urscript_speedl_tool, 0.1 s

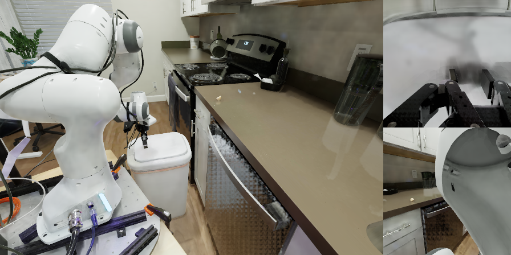R -285 665 954, 0 100 -1, -24 1 97, 35. Camera 352, 0 49 87, 100 0 0

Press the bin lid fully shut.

speedl(in_tool([-0.021, 0.006, -0.074, 0.00, 0.00, 0.00]), a=5)
rq_move(152)
